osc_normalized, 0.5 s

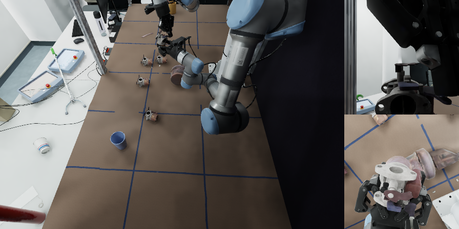R 424 112 416, -30 18 -94, -51 -86 0, 7. L 479 95 348, 71 -71 0, -71 -71 0, 66. Camera 364 1093 1017, 3 -56 -83, -100 -4 -1

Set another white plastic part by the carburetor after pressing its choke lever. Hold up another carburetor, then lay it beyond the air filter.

[0.000, -0.006, -0.012, -0.007, 0.004, -0.002, 0.99, 0.000, 0.000, 0.000, 0.000, 0.000, 0.000, 0.40]
